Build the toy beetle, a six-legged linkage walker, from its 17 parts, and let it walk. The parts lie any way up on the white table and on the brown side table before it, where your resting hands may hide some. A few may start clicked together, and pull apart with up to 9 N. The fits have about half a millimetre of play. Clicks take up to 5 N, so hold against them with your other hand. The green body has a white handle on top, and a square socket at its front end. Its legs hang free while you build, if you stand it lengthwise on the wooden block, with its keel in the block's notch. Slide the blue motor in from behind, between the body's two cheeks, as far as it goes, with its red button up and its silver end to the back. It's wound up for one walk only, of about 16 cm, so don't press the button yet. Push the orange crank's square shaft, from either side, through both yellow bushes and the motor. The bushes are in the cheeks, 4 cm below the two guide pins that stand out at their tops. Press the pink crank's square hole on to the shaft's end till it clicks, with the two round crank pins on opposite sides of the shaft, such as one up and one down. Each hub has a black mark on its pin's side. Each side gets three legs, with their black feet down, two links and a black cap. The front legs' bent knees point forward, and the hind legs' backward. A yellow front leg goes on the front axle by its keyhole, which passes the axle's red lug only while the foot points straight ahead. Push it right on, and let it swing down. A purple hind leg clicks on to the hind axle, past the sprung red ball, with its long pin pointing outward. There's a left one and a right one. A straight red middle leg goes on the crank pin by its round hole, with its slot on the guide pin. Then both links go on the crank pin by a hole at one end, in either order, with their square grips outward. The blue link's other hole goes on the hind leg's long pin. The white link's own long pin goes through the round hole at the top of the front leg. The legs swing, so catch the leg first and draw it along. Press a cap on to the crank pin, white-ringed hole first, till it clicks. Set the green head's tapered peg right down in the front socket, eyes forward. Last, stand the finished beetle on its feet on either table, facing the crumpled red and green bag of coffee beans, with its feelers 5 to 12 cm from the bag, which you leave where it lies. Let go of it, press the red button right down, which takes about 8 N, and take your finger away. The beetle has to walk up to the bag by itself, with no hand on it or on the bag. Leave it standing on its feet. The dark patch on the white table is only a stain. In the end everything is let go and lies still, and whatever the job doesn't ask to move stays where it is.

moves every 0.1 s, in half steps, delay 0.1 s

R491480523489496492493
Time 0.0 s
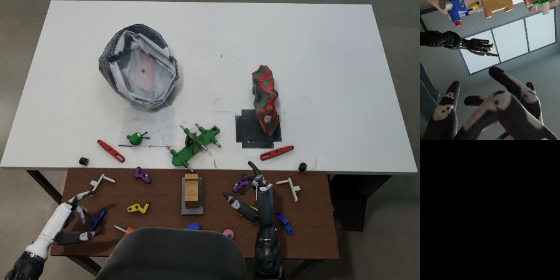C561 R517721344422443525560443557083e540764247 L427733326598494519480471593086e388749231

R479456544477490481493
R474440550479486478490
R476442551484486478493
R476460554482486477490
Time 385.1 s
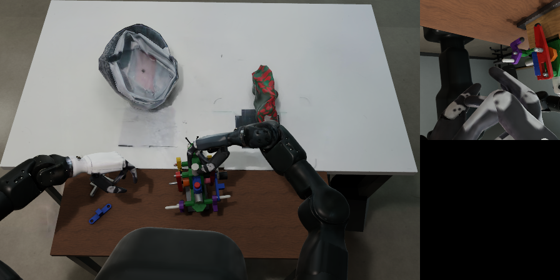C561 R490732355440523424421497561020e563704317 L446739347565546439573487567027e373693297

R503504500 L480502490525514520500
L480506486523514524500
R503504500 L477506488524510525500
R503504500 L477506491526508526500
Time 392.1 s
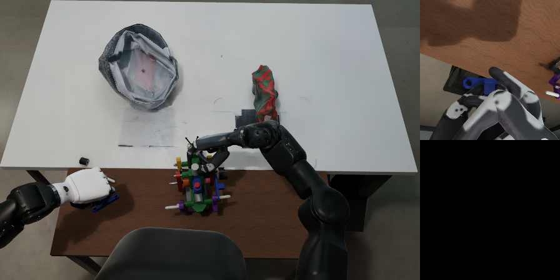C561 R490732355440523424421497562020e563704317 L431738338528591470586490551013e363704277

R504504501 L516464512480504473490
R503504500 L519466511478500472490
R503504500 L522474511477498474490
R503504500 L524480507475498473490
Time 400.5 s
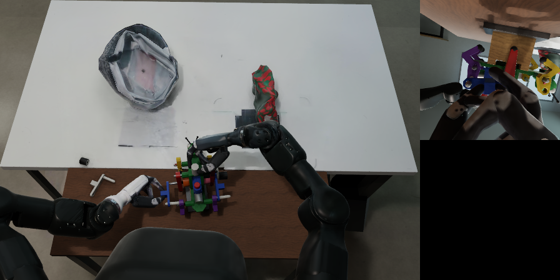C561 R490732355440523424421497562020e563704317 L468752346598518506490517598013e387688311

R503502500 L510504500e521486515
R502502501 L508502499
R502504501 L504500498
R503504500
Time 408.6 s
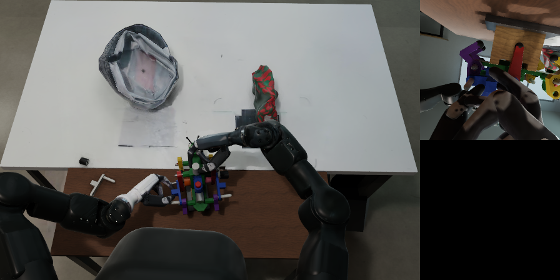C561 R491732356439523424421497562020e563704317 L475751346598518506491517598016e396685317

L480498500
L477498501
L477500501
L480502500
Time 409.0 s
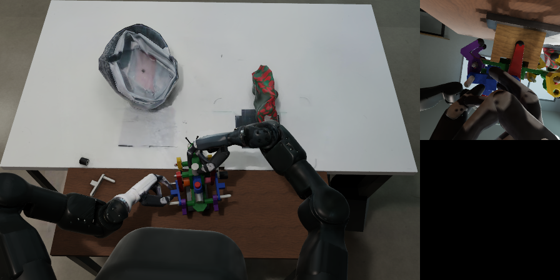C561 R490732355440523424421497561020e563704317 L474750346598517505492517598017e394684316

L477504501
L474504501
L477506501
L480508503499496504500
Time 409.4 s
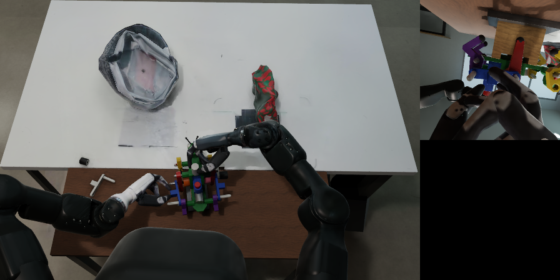C561 R490732355440523424421497561020e563704317 L472748345599516504493517598017e392683315

L481508513501494506500
L481510513503494507500
L481510513503494507500
L481510513501494506500
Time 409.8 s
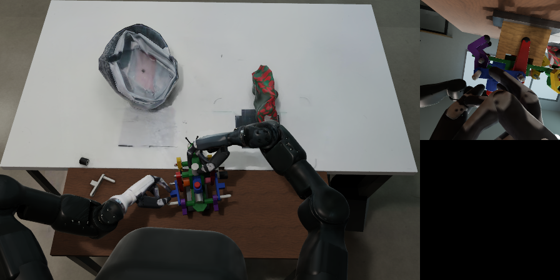C561 R490732355440523424421497561020e563704317 L472748344599516504494518598017e392683315

L485506511502496504500
L489504509
L494504505
L498502503
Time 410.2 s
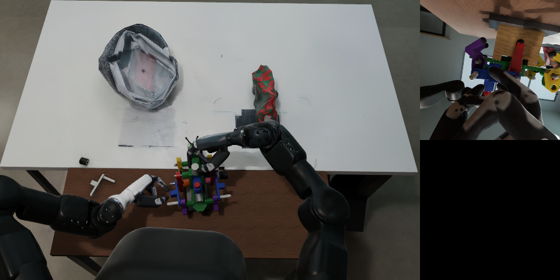C561 R490732355440523424421497561020e563704317 L471749345598517505492517598017e391683314

hold
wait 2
L474496499
L448492497
L427492502503502500500
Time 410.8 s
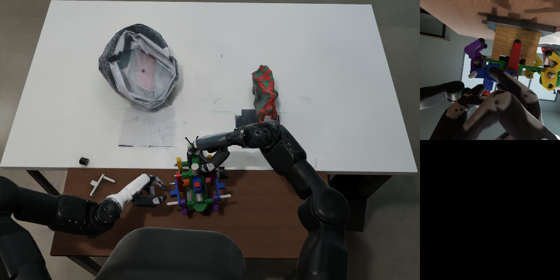C561 R490732355440523424421497561020e563704317 L467749345598518505492516598017e389682313

L424492507508506496500
L434496509508504496500
L430504512507506497500
L427506512512512497500
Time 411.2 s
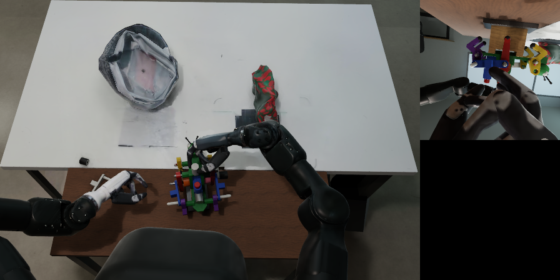C561 R490732355440523424421497561020e563704317 L455747347599516501497510599017e380679305

L420508516514512498500
L414516517512512501500
L418516518514514505500e466526458
L424516517514514505500e469534461
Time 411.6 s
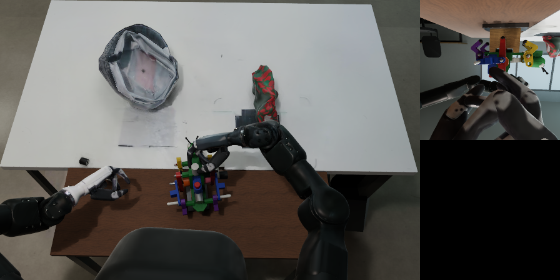C561 R490732355440523424421497561020e563704317 L441748350598516491510500600017e373681298

L426518518513512507505
L424524517513514512505
L440518516512514511500
L440522519510512517500
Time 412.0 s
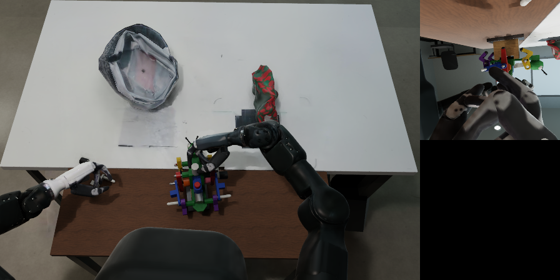C561 R490732355440523424421497561020e563704317 L428750354595524481522490597018e369687292

L436530518509514521500
L455520512505508513500e491568469
L459524513502504514500
L459536510501512526500
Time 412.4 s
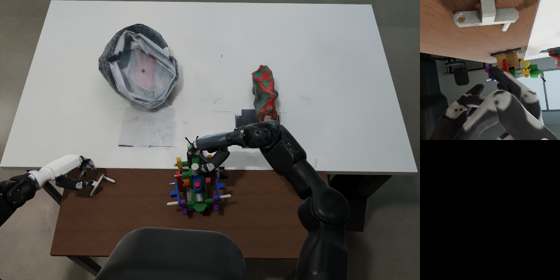C561 R490732355440523424421497561020e563704317 L416753358589539476531487594018e367697287

L459534520501512530500
L472524522501506526500
L487518511498504516500
L493516510497504518500
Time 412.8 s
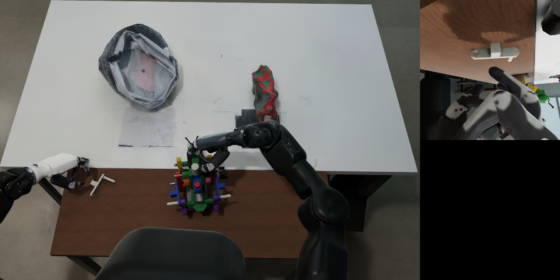C561 R490732355440523424421497561020e563704317 L409760361577556470540494592018e369704287

L491518513496504522500
L495516511495504521500
L500508507496504512500
L503508507497502510500
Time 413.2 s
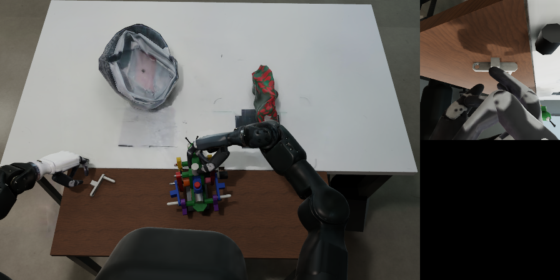C561 R490732355440523424421497561020e563704317 L406763363569565468541501591018e370703291

L501512506496502512500
L502514504493502513500
L504512505495502514500
L504512505495502514500
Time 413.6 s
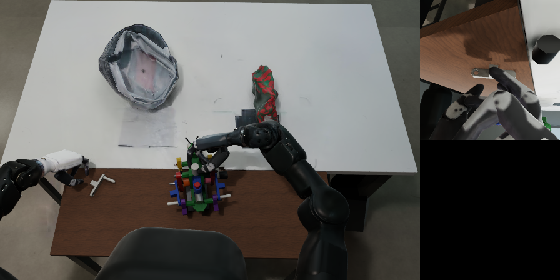C561 R490732355440523424421497561020e563704317 L406766365563570466541507591018e372703293

L505508503496502509500
L509504501
L506502499
L502502497
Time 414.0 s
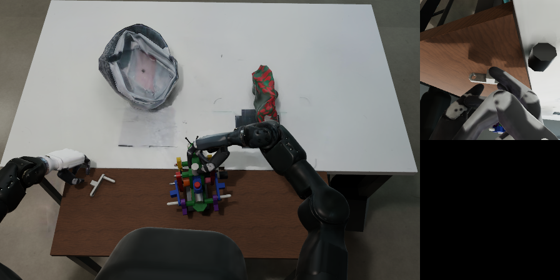C561 R490732355440523424421497561020e563704317 L406767366559573465540511591018e373702295

hold
hold
L502502497
hold
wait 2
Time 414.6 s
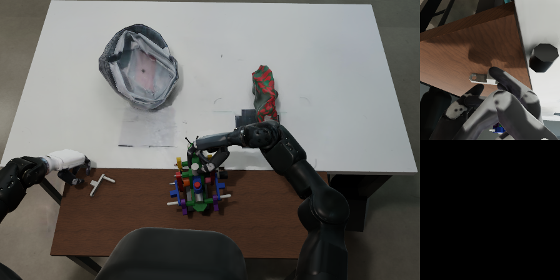C561 R490732355440523424421497561020e563704317 L406767365559573465541511591018e373703295

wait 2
L509510494
L516518492
L516518492
L513520489
L510516493
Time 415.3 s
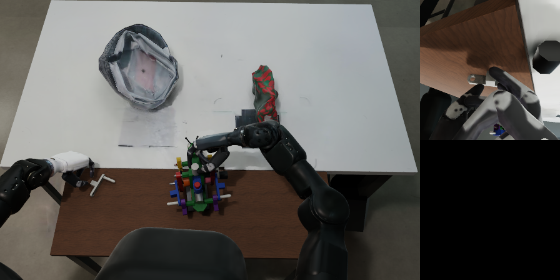C561 R490732355440523424421497561020e563704317 L409769364558573464541511590018e374703295

L510516493
L508512496
L506512495
L506514495
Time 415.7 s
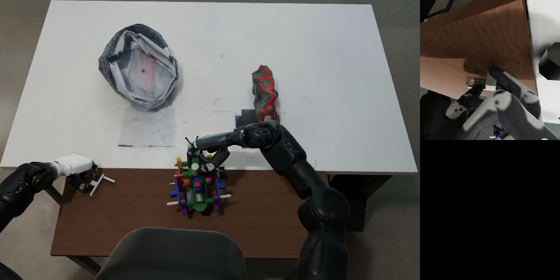C561 R490732355440523424421497561020e563704317 L410772363558573464541512590018e374705294

L506514495
L505508496501500498479
L501504498501500498479
L500502500500498500490
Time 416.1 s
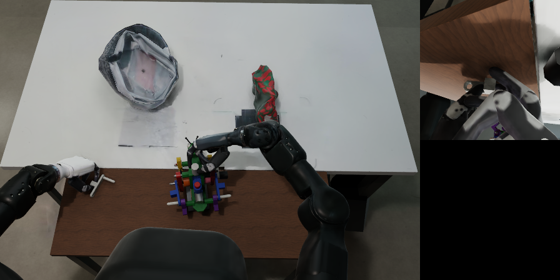C561 R490732355440523424421497561020e563704317 L412773362558573464542511590014e374706294

L497502500500498500490
L499502502500500500490
hold
hold
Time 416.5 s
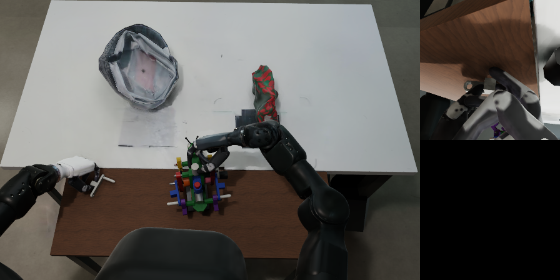C561 R490732355440523424421497561020e563704317 L412773362558573464541511590014e374705294

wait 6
L501476498
L501450498501500498490
L516448499504502483490
L523456506509500474490
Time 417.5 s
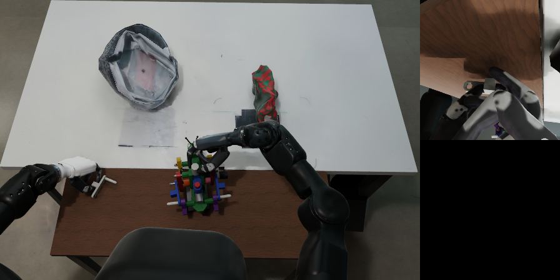C561 R490732355440523424421497561020e563704317 L414770361560571462543511590014e373705294

L535470503507500466490
L541482497505500462490
L550484499501496461490
L561484497495492462490
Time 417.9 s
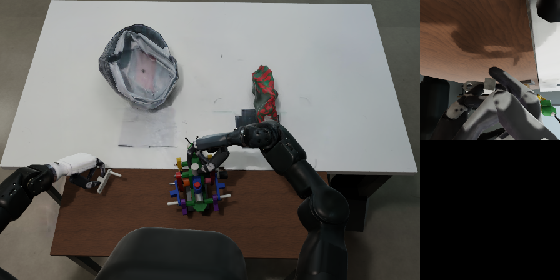C561 R490732355440523424421497561020e563704317 L421763362575557466544497590014e372706292

L567480499493486473490
L570478498490482480490
L564474497492488484490
L567474496492482497490
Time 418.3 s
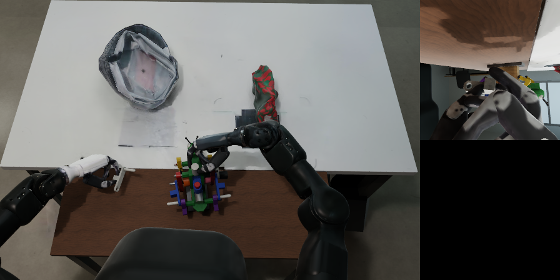C561 R490732355440523424421497561020e563704317 L433761362587540471533496594014e374710292

L569472500491474509490
L558472495495486507490
L554468497499488512490
L550474502499478522490
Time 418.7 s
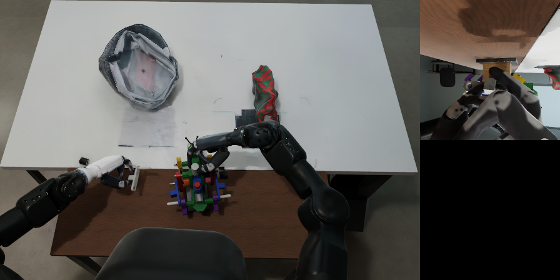C561 R490732355440523424421497561020e563704317 L444759361589543483518503598014e376707295

L557466499503482530490
L539460511509480539490e625282621
L520458517510484537490
L520458517513486537490
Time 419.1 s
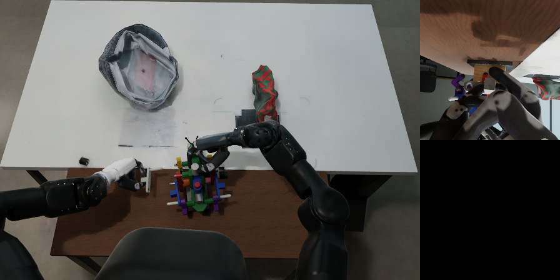C561 R490732355440523424421497561020e563704317 L452759359585552493502509600014e387686310

L530458514513494529490
L535470506508498520490e596428534
L529480501504498515490
L526484501503498510490
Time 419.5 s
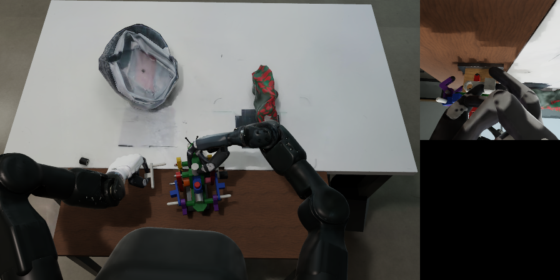C561 R490732355440523424421497561020e563704317 L456754361574567503493504600014e406668320

L524488500503498507490
L520492500503498507490e553472508
L520492500503500507490e556470508
L517490500
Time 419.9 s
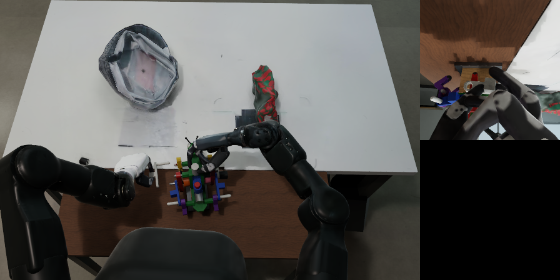C561 R490732355440523424421497561020e563704317 L459753361570571506490502599014e415664322

L509490501
L503494500
L501496498
L503496500
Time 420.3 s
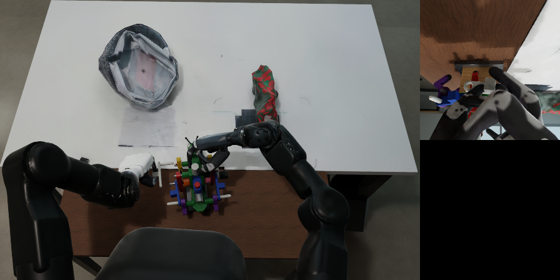C561 R490732355440523424421497561020e563704317 L461753361569572505492501600014e419662323

L501496498
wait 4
L503498502
L507494505
L509496504
L512498501e540480502
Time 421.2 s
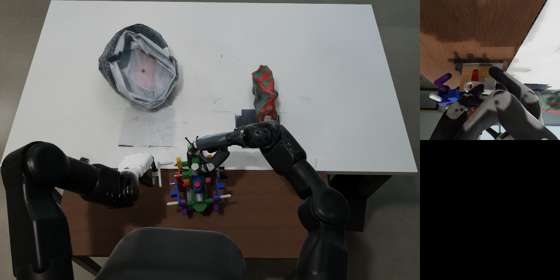C561 R490732355440523424421497561020e563704317 L461752361569572506491501600014e420661323

L507500500e536482501
L506498502
hold
hold
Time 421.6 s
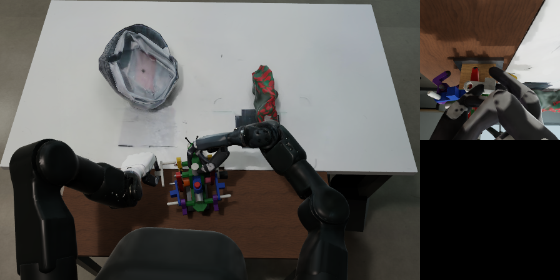C561 R490732355440523424421497561020e563704317 L463751361569572505491501600014e424659323

hold
hold
hold
hold
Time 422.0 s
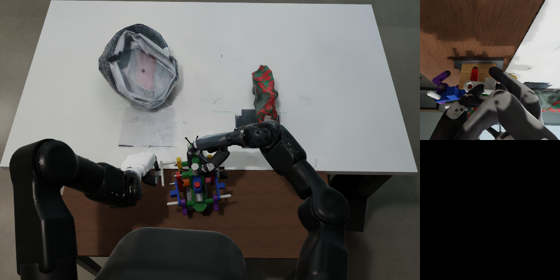C561 R490732355440523424421497561020e563704317 L463752361569572505491501600014e424659323

L503500502
L508500503
L509500501
L510502500e523494502
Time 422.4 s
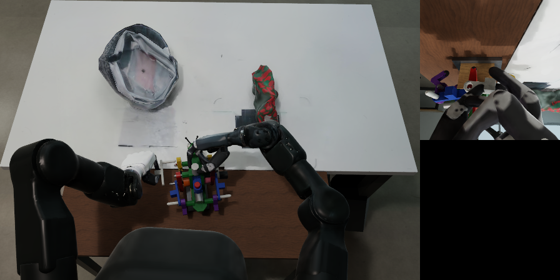C561 R490732355440523424421497561020e563704317 L463751362569572506491501600014e425659323

L510504500e526496501
L510504500
L506504499
L505504496
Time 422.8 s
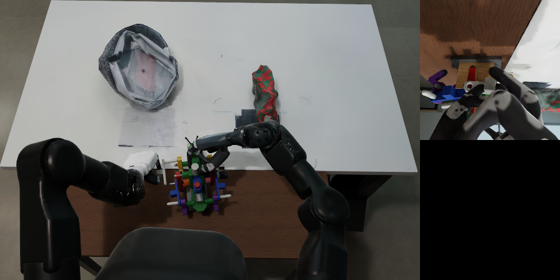C561 R490732355440523424421497561020e563704317 L464752363569572506491500600014e428658323

L503504495
L504502498
L504502498
L502502497
L502502497
L502502497
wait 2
L505500496
L508498496
L507498490503500500490
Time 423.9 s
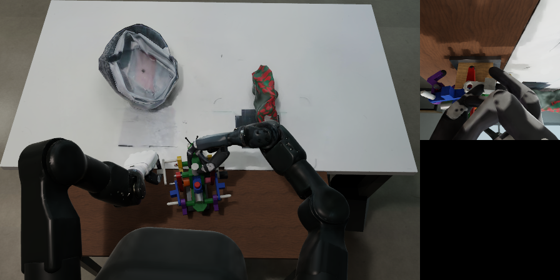C561 R490732355440523424421497561020e563704317 L464752363569572507490500600014e428658324

L508500486
L507502487
L505500493
L505500496
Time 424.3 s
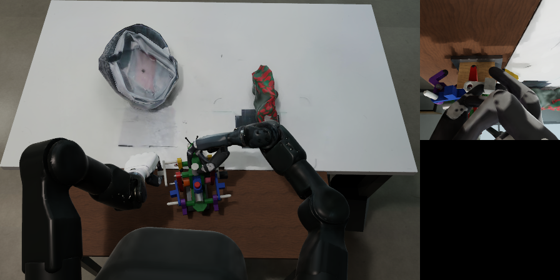C561 R490732355440523424421497561020e563704317 L465751361569572508490498599014e429658324

L504502498
L504502498
L504500498
L502502497
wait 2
L502498497
L503496495
L506494495
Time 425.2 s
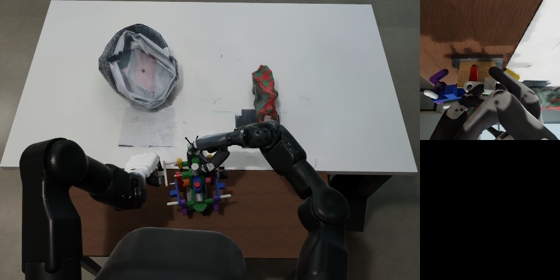C561 R490732355440523424421497561020e563704317 L465751361569572508490499599014e429658324

L508494499
L505496503
L503496507e520492500
L507498507e523494499
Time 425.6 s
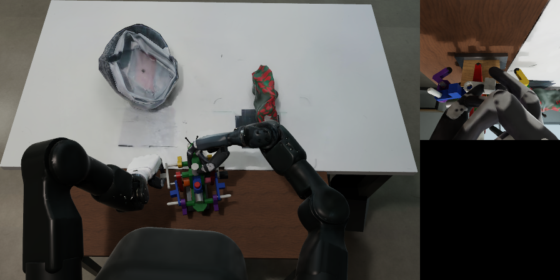C561 R490732355440523424421497561020e563704317 L467751359569572506490500600014e430658324

L510500507
L510498507
L508498506
L508498506
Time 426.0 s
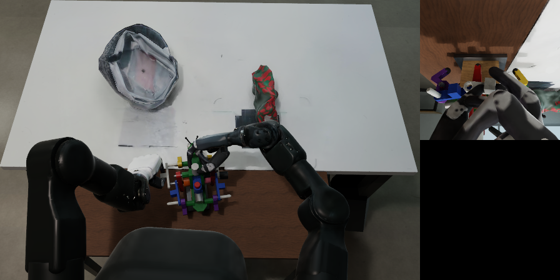C561 R490732355440523424421497561020e563704317 L467751360568573507490500599014e432657323

L509498504
L509498504
L509498504
L509498504
L508498506
L511498505
L514496505
L514496505
L514496505
L514496505
L514496505
L512496504
L512496504
L512496504
L512496504
L507494505
L501492506
L503492507
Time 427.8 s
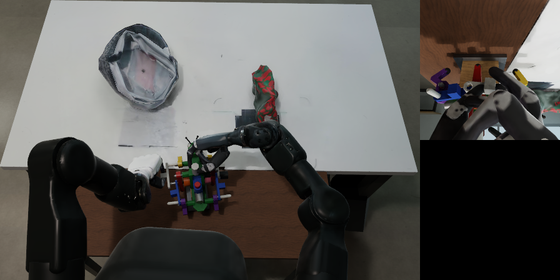C561 R490732355440523424421497561020e563704317 L467752360568573507490500599014e433657323

L496490509
L490488510
L490490510
L491492509
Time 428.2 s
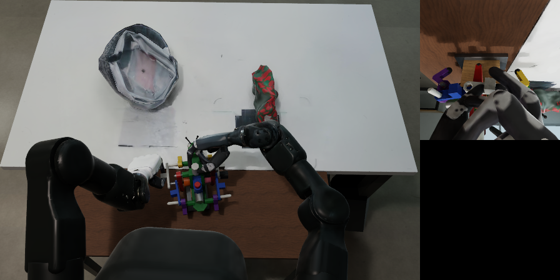C561 R490732355440523424421497561020e563704317 L467751360569572506491501600014e432657323

L494492508
L496492509
L495492511
L495492511
L494494508
L495494507
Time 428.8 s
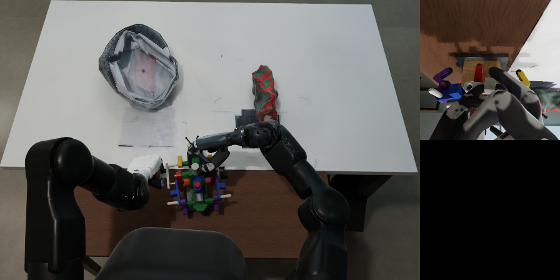C561 R490732355440523424421497561020e563704317 L467751359569572505491501600014e432657323

L497494505
L498496506
L498498503
hold
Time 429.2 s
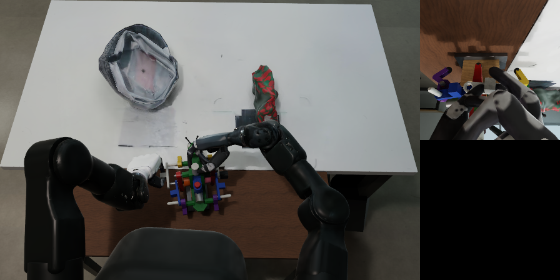C561 R490732355440523424421497561020e563704317 L467751360569572506491500600014e431657323

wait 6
L499500504
L499502509
L500502507
hold
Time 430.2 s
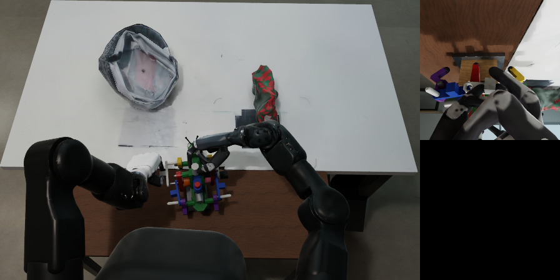C561 R490732355440523424421497561020e563704317 L466751361569572507491499600014e431657323

hold
hold
hold
hold
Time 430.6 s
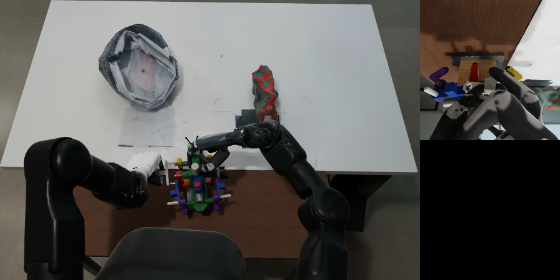C561 R490732355440523424421497561020e563704317 L466751361569572507491499600014e431657323

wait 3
L504502498
L508502499
L510502500
L510500500
L508500499
